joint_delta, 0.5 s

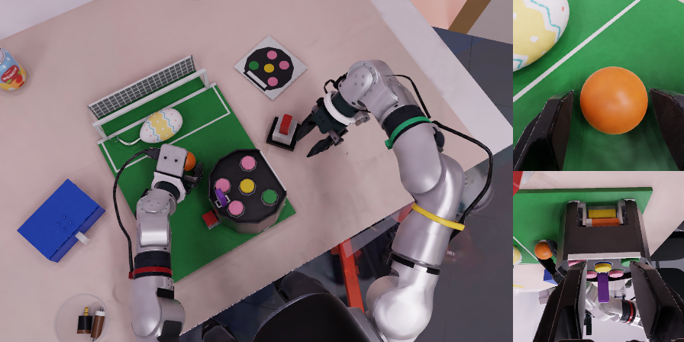R joints -112 -70 135 40 -100 21 -84, 310 -202 146, -1 59 -81, -100 0 2, 33. L joints -68 20 -48 51 -43 23 -23, 443 -6 24, 56 -59 -59, -72 -69 1, 56. Camera 93 36 915, 27 -17 -95, -52 -85 0

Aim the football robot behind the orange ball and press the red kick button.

R500500500500500500500501 L549606521290458594552502
